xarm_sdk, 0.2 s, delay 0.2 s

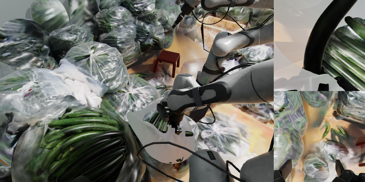R 351 -534 900, 49 0 -87, 0 -100 0, 88. L 153 168 580, -5 32 -95, 51 -81 -30, 33. Camera 166 634 1332, 28 -66 -70, -92 -38 0
right.set_servo_cartesian([350.8, -534.5, 899.8, 179.8, -29.6, 0.0])
right.set_gripper_position(850)
left.set_servo_cartesian([153.0, 168.4, 579.9, -162.5, -7.0, 29.9])
left.set_gripper_position(316)

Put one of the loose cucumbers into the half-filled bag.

left.set_servo_cartesian([142.7, 137.3, 489.3, -164.1, -4.4, 30.2])
left.set_gripper_position(1)
